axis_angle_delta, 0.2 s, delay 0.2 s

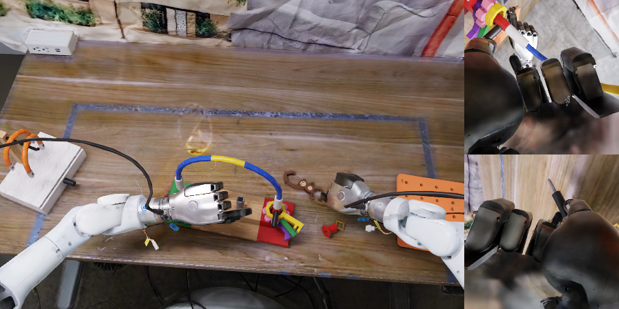R 524 -276 38, 47 -16 -86, -44 -89 -7, 10, tips 3 -151 240, 1 -170 240, 9 -146 145, 33 -145 138, 48 -147 128. L 413 -23 139, 36 -71 -61, 10 -62 78, 26, tips -36 151 231, -35 185 230, -13 155 133, 7 158 128, 24 168 121. Camera -8 -32 1105, 51 4 -86, 8 -100 0

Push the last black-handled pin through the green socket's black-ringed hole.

right position: -2.6 3.4 3.0; rotation: 0.84 -0.55 -0.02 8.2; gripper: 0.0
left position: -0.6 4.7 1.1; rotation: -0.04 0.89 0.46 9.9; gripper: 2.9; thumb: 0.0 0.0 0.0; index: 0.0 0.0 0.0; middle: 0.0 0.0 0.0; little: 0.0 0.0 0.0
